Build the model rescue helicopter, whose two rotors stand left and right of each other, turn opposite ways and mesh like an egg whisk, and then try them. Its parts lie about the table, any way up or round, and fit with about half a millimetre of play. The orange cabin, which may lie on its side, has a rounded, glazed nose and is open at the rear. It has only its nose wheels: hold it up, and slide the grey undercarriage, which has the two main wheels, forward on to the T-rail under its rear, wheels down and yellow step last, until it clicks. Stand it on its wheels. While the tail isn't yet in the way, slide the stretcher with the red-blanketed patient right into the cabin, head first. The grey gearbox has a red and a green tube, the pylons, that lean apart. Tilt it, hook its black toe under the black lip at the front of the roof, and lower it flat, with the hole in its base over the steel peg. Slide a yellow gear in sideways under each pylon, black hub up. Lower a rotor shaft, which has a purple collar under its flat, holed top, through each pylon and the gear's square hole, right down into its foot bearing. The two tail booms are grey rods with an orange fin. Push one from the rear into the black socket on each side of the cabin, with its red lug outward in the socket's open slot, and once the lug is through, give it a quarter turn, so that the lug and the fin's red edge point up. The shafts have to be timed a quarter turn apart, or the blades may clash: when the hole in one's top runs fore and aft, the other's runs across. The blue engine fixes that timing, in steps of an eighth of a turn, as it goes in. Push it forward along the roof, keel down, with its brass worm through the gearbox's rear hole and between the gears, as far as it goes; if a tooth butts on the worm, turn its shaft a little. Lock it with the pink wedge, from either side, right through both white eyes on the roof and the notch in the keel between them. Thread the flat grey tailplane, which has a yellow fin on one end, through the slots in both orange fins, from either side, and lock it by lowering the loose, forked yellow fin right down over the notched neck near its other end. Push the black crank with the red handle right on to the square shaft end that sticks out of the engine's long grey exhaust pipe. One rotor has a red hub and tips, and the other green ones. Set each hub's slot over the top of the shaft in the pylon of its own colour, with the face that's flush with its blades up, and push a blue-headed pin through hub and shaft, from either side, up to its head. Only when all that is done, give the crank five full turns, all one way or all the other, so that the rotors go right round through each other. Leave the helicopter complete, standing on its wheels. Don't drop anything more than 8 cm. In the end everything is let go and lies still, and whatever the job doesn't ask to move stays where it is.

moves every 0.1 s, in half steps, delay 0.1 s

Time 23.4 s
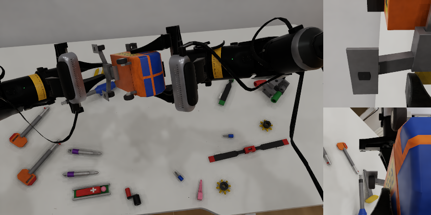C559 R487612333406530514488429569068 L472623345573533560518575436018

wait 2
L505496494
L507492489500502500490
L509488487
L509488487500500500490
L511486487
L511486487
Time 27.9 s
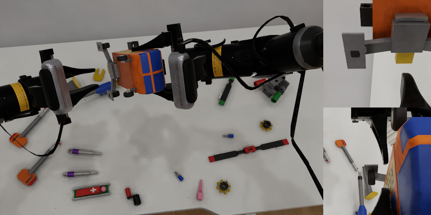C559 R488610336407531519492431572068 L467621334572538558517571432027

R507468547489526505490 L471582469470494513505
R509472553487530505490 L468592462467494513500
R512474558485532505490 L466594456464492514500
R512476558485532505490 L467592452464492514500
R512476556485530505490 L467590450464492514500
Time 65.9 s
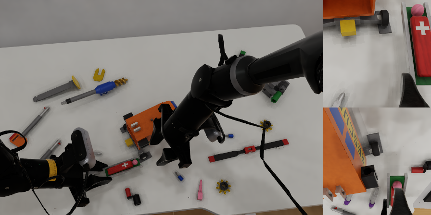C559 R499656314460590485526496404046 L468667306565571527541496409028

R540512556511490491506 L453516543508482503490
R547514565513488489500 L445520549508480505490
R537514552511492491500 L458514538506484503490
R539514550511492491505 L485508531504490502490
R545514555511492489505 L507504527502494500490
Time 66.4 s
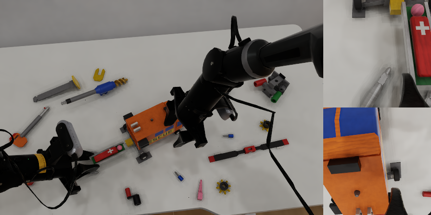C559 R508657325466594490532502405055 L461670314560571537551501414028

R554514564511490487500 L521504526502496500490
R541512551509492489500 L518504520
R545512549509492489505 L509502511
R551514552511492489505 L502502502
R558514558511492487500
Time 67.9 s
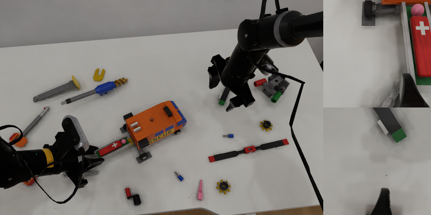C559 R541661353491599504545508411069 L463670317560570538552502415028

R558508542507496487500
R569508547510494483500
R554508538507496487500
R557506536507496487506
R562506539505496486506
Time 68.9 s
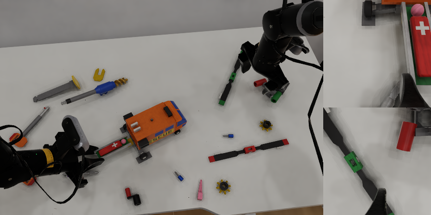C559 R566662366509599512551506414074 L463670317560570538552502415028

R559504530505496486500
R549506527505496488500
R542510522505496490500
R538510522503496490500
R532510521505496492500
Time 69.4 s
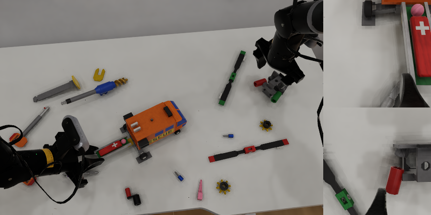C559 R579662370518597514552503415074 L463670317560570538552502415028

R526508521505496494500
R520506518505498494500
R518506518504498496500
R516506520504498496500
R516506520504496496500
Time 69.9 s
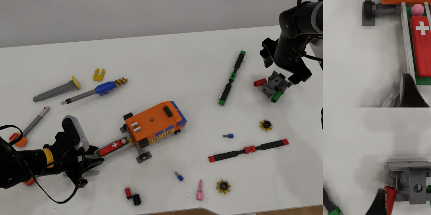C559 R583663371521597515553501415074 L463670317560570538552502415028

R516506518504496496500
R508506515
R503506512
R499504512
R499504512
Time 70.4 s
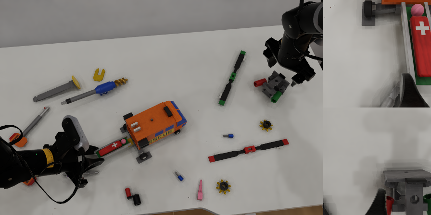C559 R585663372523596515553501415074 L463670317560570538552502415028

R499504512
R499504512
R499504512
R499502510
R499500506
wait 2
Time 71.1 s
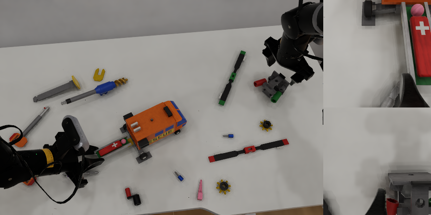C559 R585664373522596517554502416074 L463670317560570538552502415028

hold
L509498509
L520498516
L536498524
L545496531
L549498533
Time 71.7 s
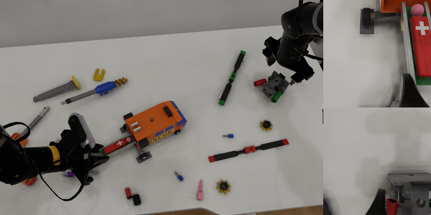C559 R585664373522596517554502416074 L468670319560571537551502414028

L551498535
L549498533
L541500528
L534500524
L520500516
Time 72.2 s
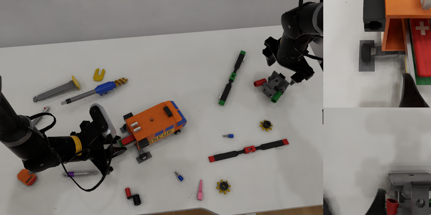C559 R585664373522596517554502416074 L479671325560571537551502414028

L517500514
L515500514
L515500514
L514500516
L515498514502498498490
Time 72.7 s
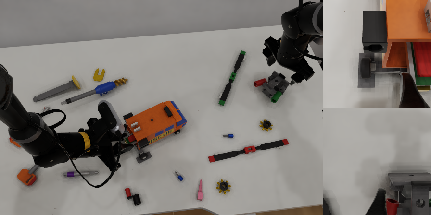C559 R585664373522596517554502416074 L482671327560571537551502414028

L515498514
L513498513
L509498511
L503498508
L501498506
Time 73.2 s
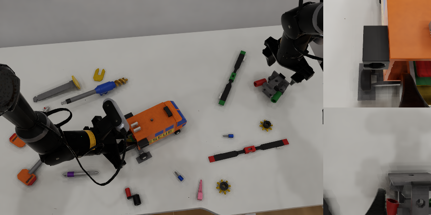C559 R585664373522596517554502416074 L484671328560570538552502415028

L501498506
L499498506
L500498504
L500498504
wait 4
L500500500500500500514
L500500500500500500509
hold
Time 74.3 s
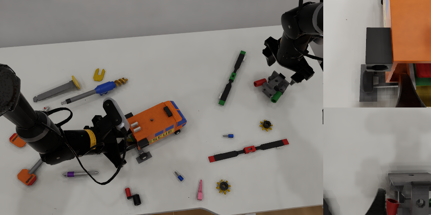C559 R585664373522596517554502416074 L484671329560570538552502415037

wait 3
L487498493503502494500
L474496483507502491500
L478492482510502485500
L488492483512502483500
L497492486510504483500
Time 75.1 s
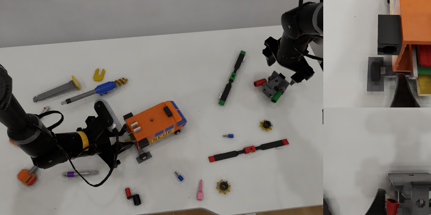C559 R585664373522596517554502416074 L480670328563565542554502416037

L503490488512504483500
L505492492507504489490
L509494495505504492490
L511496495502504496486
L511498493500504496490
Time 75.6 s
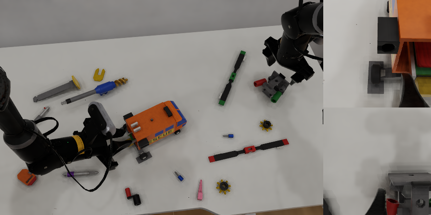C559 R585664373522596517554502416074 L480669328567559545554503416021

L511496493500504496487
L513496495500504496491
L514496497500504496493
L516496500
L522498502
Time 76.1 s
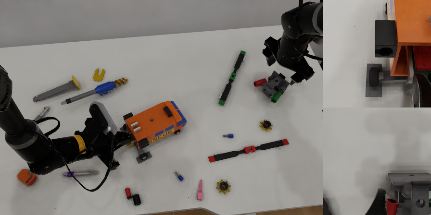C559 R585664373522596517554502416074 L481669329567559545554502416003

L526498505
L525500507
L522502504
L518504504
L516504504
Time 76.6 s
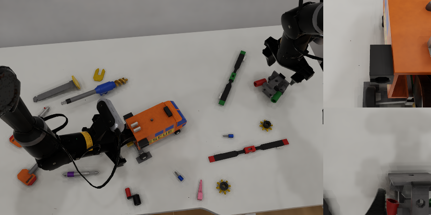C559 R585664373522596517554502416074 L486668331569557544552503415003

L514506503
L514506505
L510506503
L504506498
L502506496
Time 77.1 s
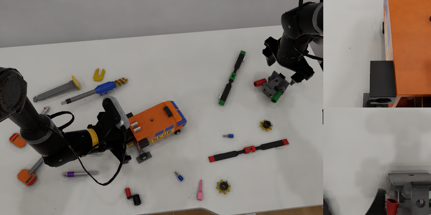C559 R585664373522596517554502416074 L488668332569558544552502415003

L500506496
L500504496
L500504496
L500504498
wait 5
L489496493
L477494488
L470494483502500500500
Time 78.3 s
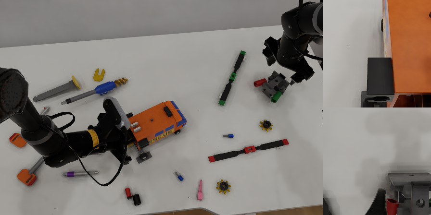C559 R585664373522596517554502416074 L488669331568559543553502415003

L472490483
L477486486
L485482488504504498500
L487480491506504499500
L487480491506504497500
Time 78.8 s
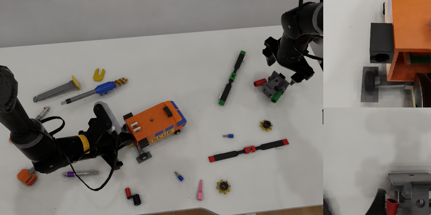C559 R585664373522596517554502416074 L482669328567560544554502416003

L487480491506502497500
L491480493504502496500
L496482498504502496500
L500482500504504496500
L502482500504504496500
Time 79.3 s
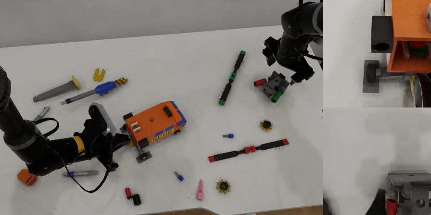C559 R585664373522596517554502416074 L480669327567560544554502416003

L502484500504502496500
L500484500504502496500
L500486500
L500492500
L500496500
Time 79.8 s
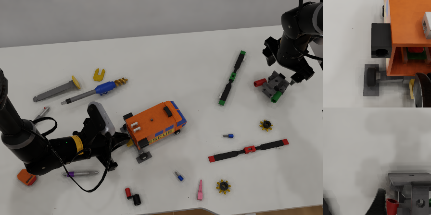C559 R585664373522596517554502416074 L480667327568558544553502415003

hold
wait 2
R504518502
R506532505
R508532505500500498500
R508530505
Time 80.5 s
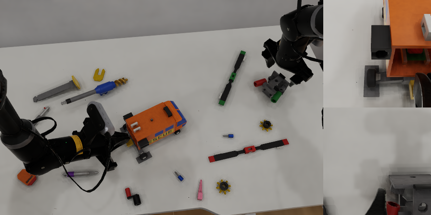C559 R586668373522596516554501416074 L480667327568558544553502415003

R507526507
R505522509
R505520507502500500500
R506514505
R505514507
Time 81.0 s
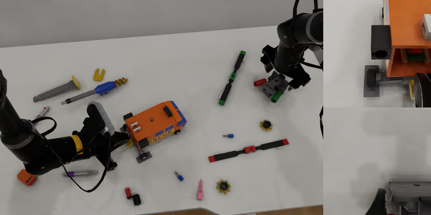C559 R587672374523596516555500417074 L480667327569558544553502415003

R505514507
R503516506
R504510504
R502506504
R502500504
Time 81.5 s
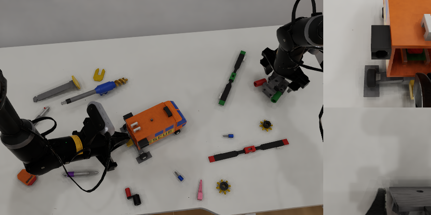C559 R587675374523596516555500417074 L480667327569558544553502415003

hold
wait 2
R500500502500502500473
R500500502500502500473
R500500500500502500486
R500502496500500500491
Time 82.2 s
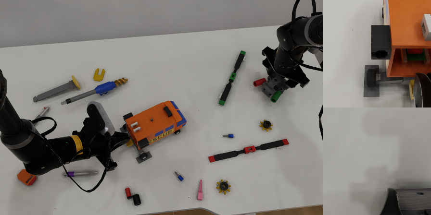C559 R587675375523596517555501417058 L480667327569558544553502415003

R500502496500500500491
R500502498500500500491
R500484496
R498466496
R498450496
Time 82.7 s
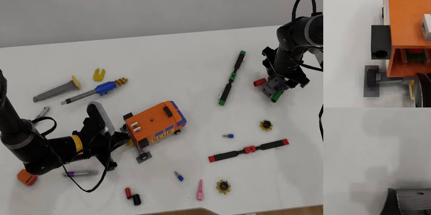C559 R587673375523596517555502416058 L480667327569558544553502415003

R498436500
R498452498
R498472496
R499488494
R499494492
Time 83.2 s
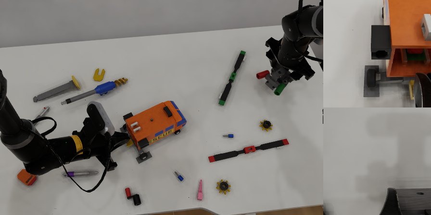C559 R587666376523595519555503416058 L480667327569558544553502415003

R499494494
R499494494
R498494496
R498494498
R500496500
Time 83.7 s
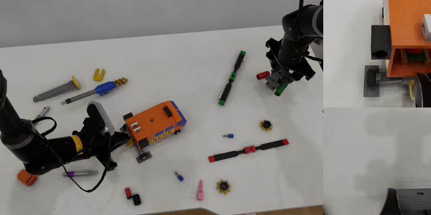C559 R587666375523596517555502416058 L480667327569558544553502415003

hold
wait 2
R475504487495502510490 L500472500502498500500
R452508477490506517490 L500444502502496502500
R435510469488508523490 L499424508506492503500
R427508468487506525490 L499420512506490505500
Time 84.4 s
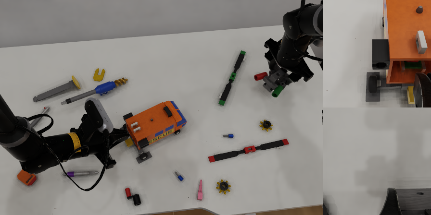C559 R582667371515598512551502414058 L480656328568556547554506416003

R423506468487506527490 L495422514506488505500
R444504478492502519490 L493452509502490504500
R446502480492504519490 L492454515504486504506
R440500480492504519490 L490446521506480505506
R430498475490504523490 L489432527508478505500
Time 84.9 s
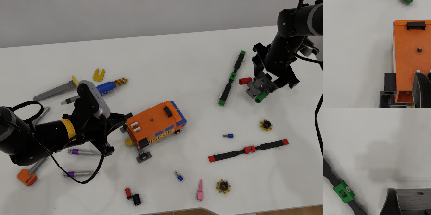C559 R570667367501600505547504412058 L479642331563554556560512421007

R444498480492502519490 L492450523506482505500
R442498480492502519490 L489452525506480503510
R436496479492504521490 L489446527506474501510
R428492476491504525490 L487434533508470501505
R444494482494502519490 L489454525506478501500
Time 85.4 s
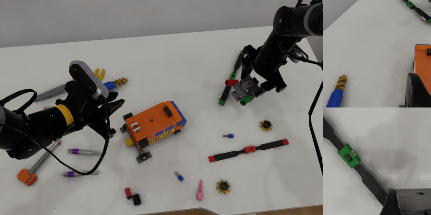C559 R559666363487599500543505410058 L478629337555550567570518430016

R442492482494502521490 L489454527506476499510
R434488481492504523490 L489446531506474497510
R426486480491504527490 L489436533507470495505
R416480479491504531490 L488430535505466490510
R410474479491504533490 L490426537503464486510
